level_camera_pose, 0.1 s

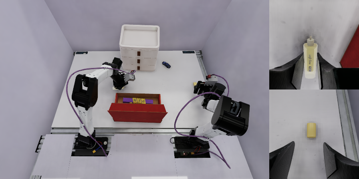R 449 790 483, 5 37 93, 100 3 -6, 56. L -119 829 508, 36 93 6, 18 -1 -98, 25. Camera 853, -1 86 51, 100 2 0
R612697371505537593600503494056 L470707377536593506518499402025

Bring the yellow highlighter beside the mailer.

R612699370504537593600502495057 L472709377539592505517499401000
